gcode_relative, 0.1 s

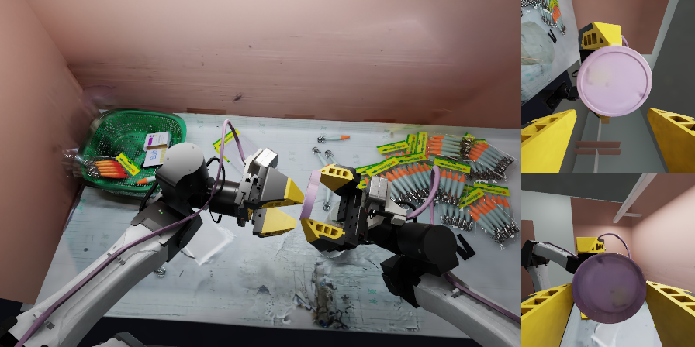R 267 -32 345, 23 91 35, 97 -24 -1, 86. L 241 5 345, -17 -99 0, 2 -1 100, 94. Camera 42 46 804, 50 3 -86, 5 -100 0

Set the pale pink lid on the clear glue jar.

T1 G91 G1 X-2.7 Y2.6 Z0.0 A0.0 B-0.1 C0.4 S70.7
T2 G91 G1 X0.0 Y0.0 Z0.0 A0.0 B0.0 C0.0 S94.1
